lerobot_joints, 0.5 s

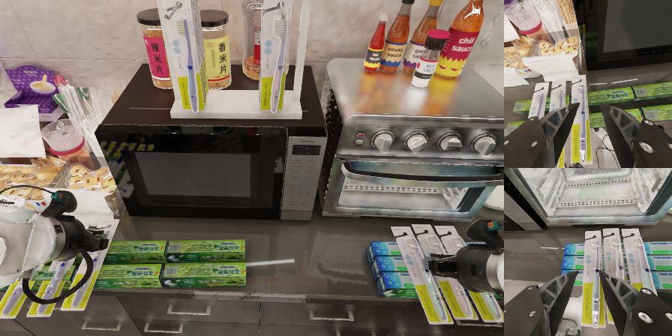R joints -84 25 65 -111 117 28 -2, 441 -397 129, 58 13 -80, 8 -99 -10, 33. L joints 52 -5 -58 -127 -131 46 61, 440 318 154, 61 6 -79, -3 -99 -10, 34. Camera 82 -42 696, 74 5 -68, 6 -100 0
{"right_j1.pos": -84.1, "right_j2.pos": 25.2, "right_j3.pos": 65.3, "right_j4.pos": -110.6, "right_j5.pos": 116.8, "right_j6.pos": 28.3, "right_j7.pos": -1.6, "right_grip.pos": 44, "left_j1.pos": 52.5, "left_j2.pos": -4.9, "left_j3.pos": -57.9, "left_j4.pos": -126.7, "left_j5.pos": -130.9, "left_j6.pos": 46.4, "left_j7.pos": 60.8, "left_grip.pos": 44}

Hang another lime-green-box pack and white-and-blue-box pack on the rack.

{"right_j1.pos": -99.7, "right_j2.pos": 25.4, "right_j3.pos": 82.0, "right_j4.pos": -105.6, "right_j5.pos": 118.7, "right_j6.pos": 39.4, "right_j7.pos": -8.2, "right_grip.pos": 44, "left_j1.pos": 54.0, "left_j2.pos": -5.4, "left_j3.pos": -55.5, "left_j4.pos": -119.4, "left_j5.pos": -141.3, "left_j6.pos": 48.1, "left_j7.pos": 64.7, "left_grip.pos": 45}
